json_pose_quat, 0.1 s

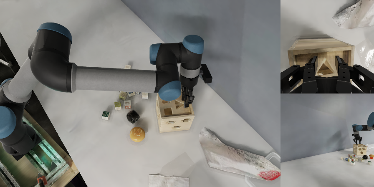R 595 -486 156, -17 -19 -97, -64 -72 26, 36. Camera 56 -717 1089, 39 36 -85, 68 -73 0
{"arm": {"position": [0.595, -0.486, 0.156], "rotation": [0.120, 0.927, -0.353, -0.048], "gripper": 0.036}}

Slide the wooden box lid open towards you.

{"arm": {"position": [0.592, -0.481, 0.151], "rotation": [0.120, 0.927, -0.352, -0.049]}}
